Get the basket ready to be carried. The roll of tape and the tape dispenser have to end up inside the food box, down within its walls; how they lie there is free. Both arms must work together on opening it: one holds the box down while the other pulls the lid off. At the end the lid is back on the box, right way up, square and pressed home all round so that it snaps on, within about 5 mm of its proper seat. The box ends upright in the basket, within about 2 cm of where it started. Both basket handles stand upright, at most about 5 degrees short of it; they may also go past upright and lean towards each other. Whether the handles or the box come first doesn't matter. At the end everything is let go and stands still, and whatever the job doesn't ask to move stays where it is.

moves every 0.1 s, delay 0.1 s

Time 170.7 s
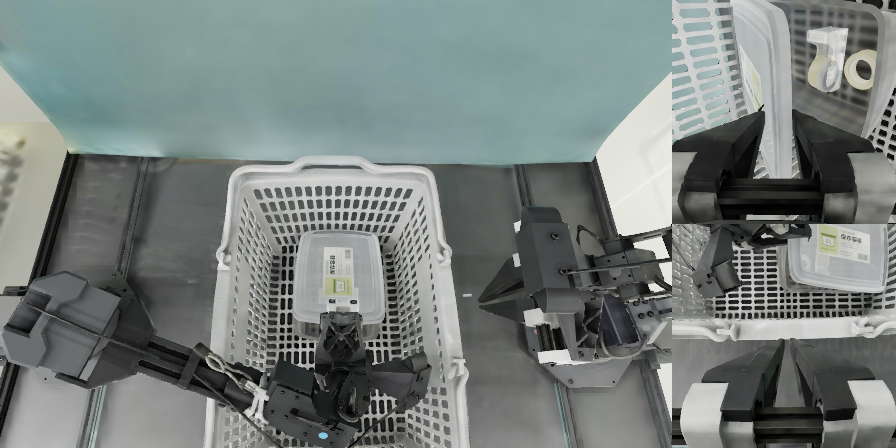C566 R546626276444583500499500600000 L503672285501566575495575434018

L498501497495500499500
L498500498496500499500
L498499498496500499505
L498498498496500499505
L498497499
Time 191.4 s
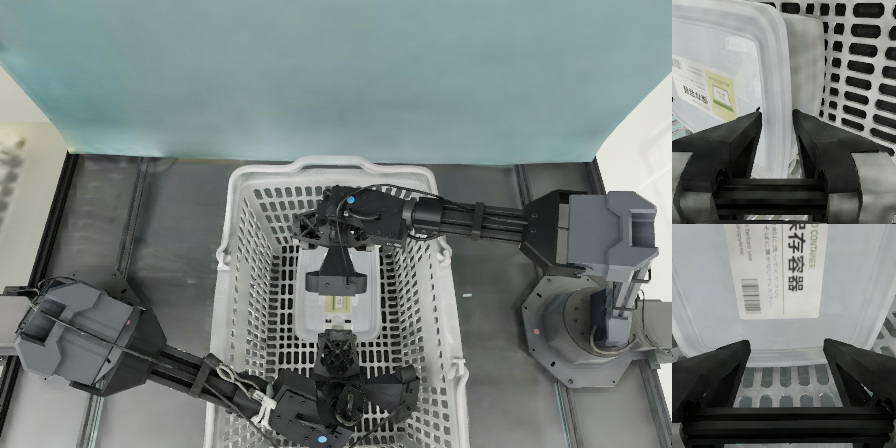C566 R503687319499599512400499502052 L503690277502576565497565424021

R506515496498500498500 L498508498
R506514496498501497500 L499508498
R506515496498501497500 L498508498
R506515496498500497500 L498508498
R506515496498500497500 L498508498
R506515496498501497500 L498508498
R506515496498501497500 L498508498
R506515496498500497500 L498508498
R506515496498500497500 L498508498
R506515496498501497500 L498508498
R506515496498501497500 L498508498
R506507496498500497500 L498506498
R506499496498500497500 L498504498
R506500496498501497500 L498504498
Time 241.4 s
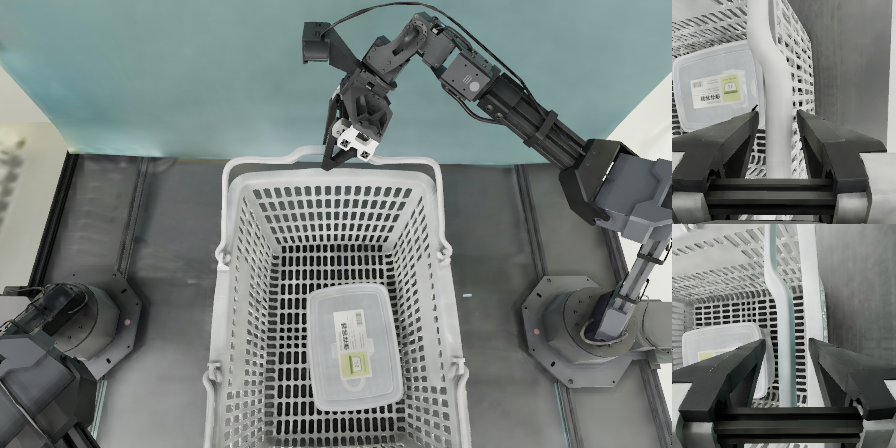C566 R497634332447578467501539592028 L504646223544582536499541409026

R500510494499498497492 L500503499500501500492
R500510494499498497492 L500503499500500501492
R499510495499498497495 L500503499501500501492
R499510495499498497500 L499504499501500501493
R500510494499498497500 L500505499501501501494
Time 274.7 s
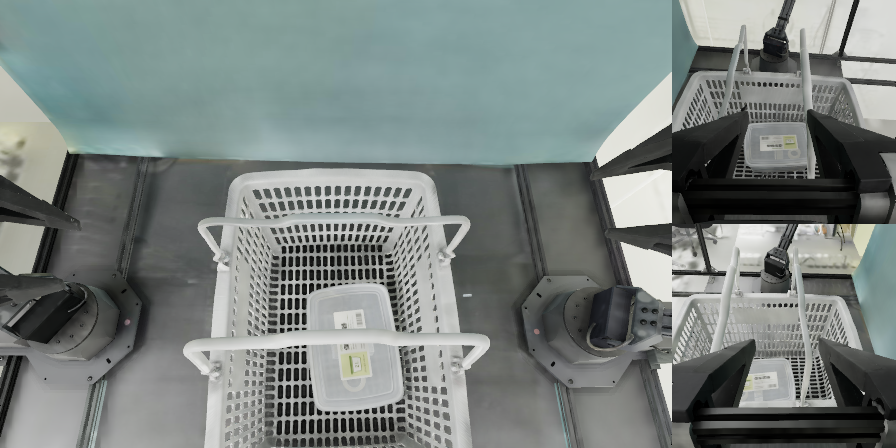C566 R557577287405531501500496600045 L448578275595532501503494400043

R481517508497500493500 L515517482502502506500
R481517508497500493500 L515517483503502506500
R481517508498500493500 L515517483503502506500
R481517508498500493500 L515518482503502507500
R481517508498500493500 L515518482502503507500
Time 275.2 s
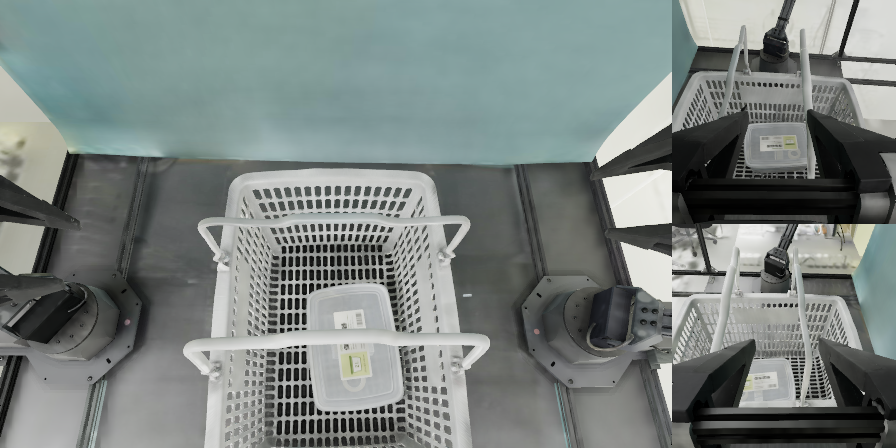C566 R557577287405531501500496600045 L448577275595532501503494400043

R481517508497500493500 L515518482502503507500
R481517508497500493500 L515517482502503506500
R481517508498500493500 L515516483503502506500
R481517508498500493500 L515517482503502506500
R481517508498500493500 L515517482503502506500
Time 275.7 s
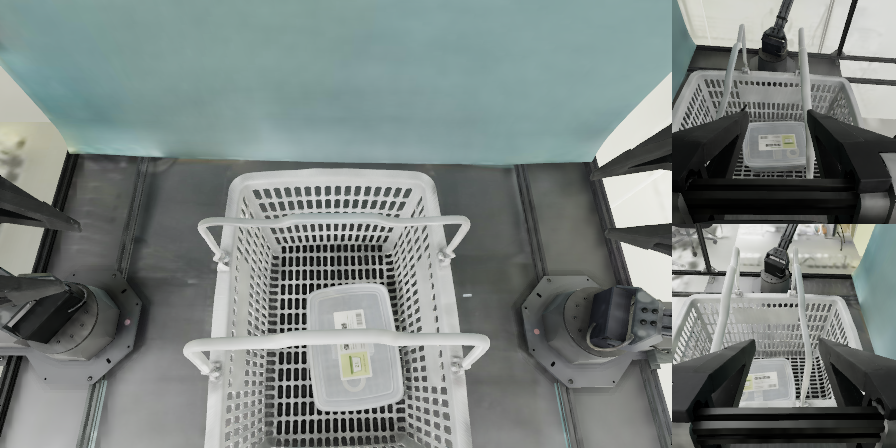C566 R557577287405531501500496600045 L448578275595532501503494400043

R481517508497500493500 L515517482503502506500
R481517508497500493500 L515518482502503507500
R481517508498500493500 L515518481502503507500
R481517508498500493500 L515518482502503507500
R481517508498500493500 L515517483503502506500
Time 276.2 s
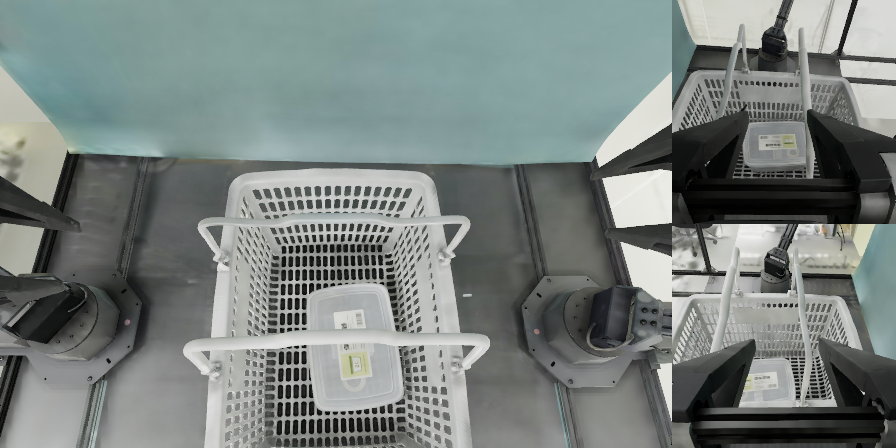C566 R557577287405531501500496600045 L448578275595532500502494400043

R481517508497500493500 L515517483503502506500
R481517508497500493500 L515517482503502506500
R481517508498500493500 L515518482502503507500
R481517508498500493500 L515518482502503507500
R481517508498500493500 L515517482502502506500
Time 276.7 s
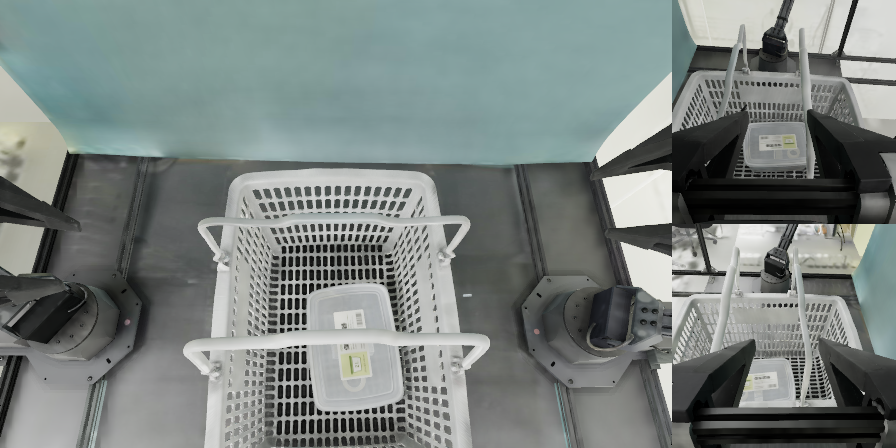C566 R557577287405531501500496600045 L448578275595532500502494400043

R481517508497500493500 L515517483503502506500
R481517508497500493500 L515517482503502506500
R481517508498500493500 L515518482503503507500
R481517508498500493500 L515518481503503507500
R481517508498500493500 L515518481502503507500
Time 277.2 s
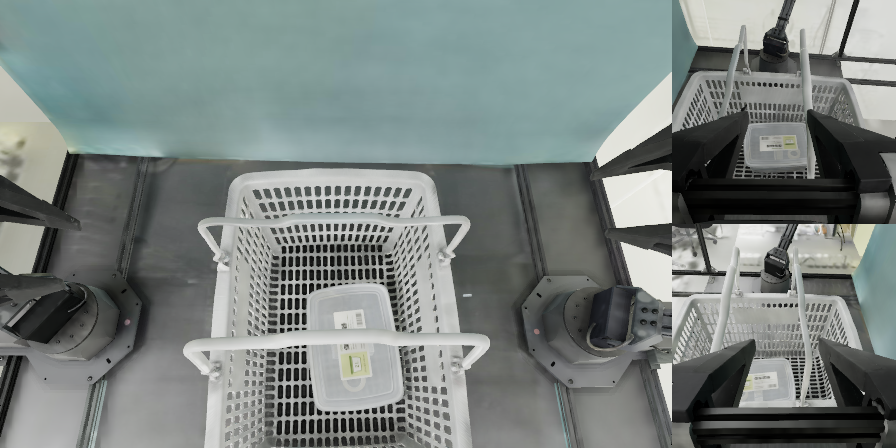C566 R557577287405531501500496600045 L448577275595532501503494400043

R481517508497500493500 L515517482502502506500
R481517508497500493500 L515517482503502506500
R481517508498500493500 L515517482503503506500
R481517508498500493500 L515518481503503507500
R481517508498500493500 L515518482502503507500
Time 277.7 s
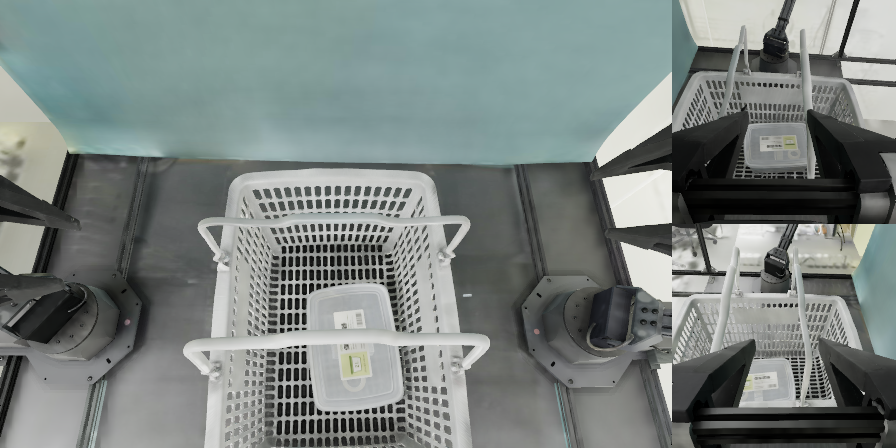C566 R557577287405531501500496600045 L448577275595532501503494400043

R481517508497500493500 L515518482503502507500
R481517508497500493500 L515517483503502506500
R481517508498500493500 L515517482503502506500
R481517508498500493500 L515517482502503506500
R481517508498500493500 L515518481502503507500
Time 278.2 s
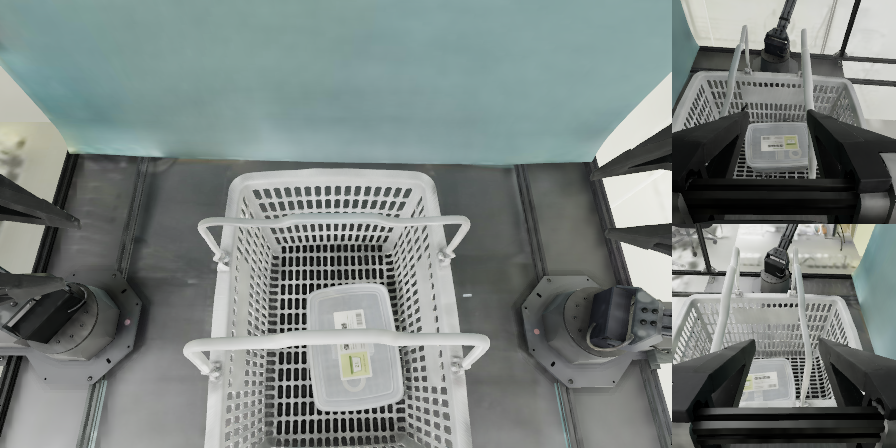C566 R557577287405531501500496600045 L448577276595532501503494400043

R481517508497500493500 L515518481502503507500
R481517508497500493500 L515517483503502506500
R481517508498500493500 L515517483503502506500
R481517508498500493500 L515517482503502506500
R481517508498500493500 L515518482503503507500
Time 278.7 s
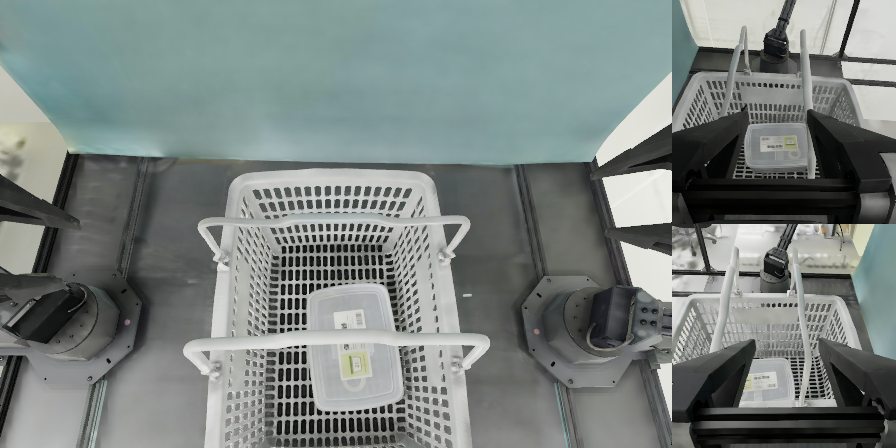C566 R557577287405531502500495600045 L448577276595532501503494400043

done
